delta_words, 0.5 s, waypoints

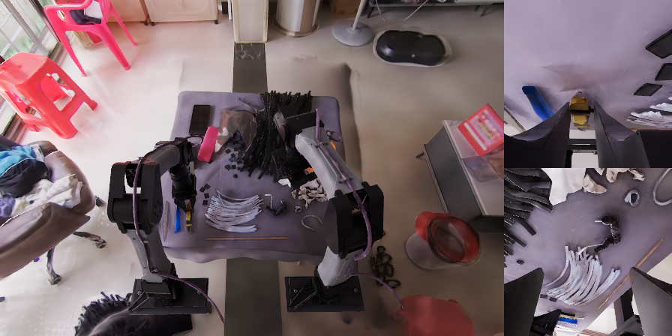R 102 736 401, 15 98 9, 43 2 -90, 86. L -231 872 353, 3 98 -20, 99 0 15, 22. Camera 886, -1 86 51, 100 1 0

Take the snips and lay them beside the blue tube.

R right 0 tipaway 0 open 1 L left 3 down 1 near 1 tipaway 0 close 12
